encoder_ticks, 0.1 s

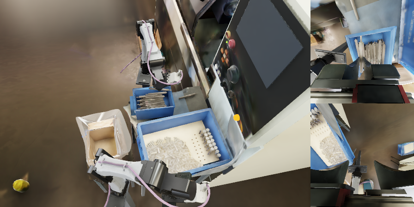R joints -10 85 109 -88 -5 -11, 268 -440 310, 46 0 -89, 3 -100 1, 87. L joints -68 88 76 -77 -21 -73, 126 171 151, 34 11 -93, 12 -99 -7, 12. Camera 216 -602 1223, -8 53 -85, 99 15 0
1934,3010,3293,1047,1994,1925,87,1277,3051,2916,1178,1806,1214,12

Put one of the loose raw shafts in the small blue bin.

1934,3010,3293,1047,1994,1925,87,1148,3021,2840,1173,1728,972,0
